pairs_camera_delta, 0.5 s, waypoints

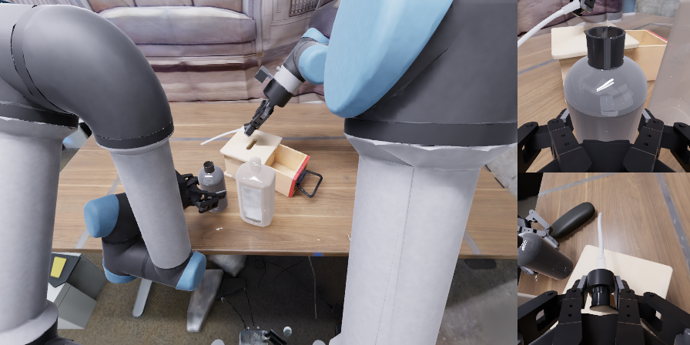R -24 -134 733, -60 68 43, 8 -49 87, 29. L -127 40 686, 64 -16 75, 70 51 -49, 65. Camera 601, -1 -69 -72

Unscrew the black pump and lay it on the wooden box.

R: position x=+41 y=+20 z=+9 rotation rx=+16.8 ry=-11.7 rz=+8.8 grip=-28 | L: position x=+0 y=+0 z=+0 grip=-40
